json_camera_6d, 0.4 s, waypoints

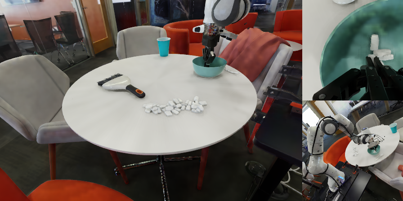R 300 -184 850, 6 83 56, 3 56 -83, 7. Camera 371, -7 -83 -55
{"arm": {"position": [0.300, -0.184, 0.850], "rotation": [0.998, -0.067, -0.014, 0.026, 0.557, -0.830], "gripper": 0.007}}

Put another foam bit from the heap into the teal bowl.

{"arm": {"position": [0.302, -0.183, 0.847], "rotation": [0.998, -0.067, -0.017, 0.023, 0.553, -0.833], "gripper": 0.000}}
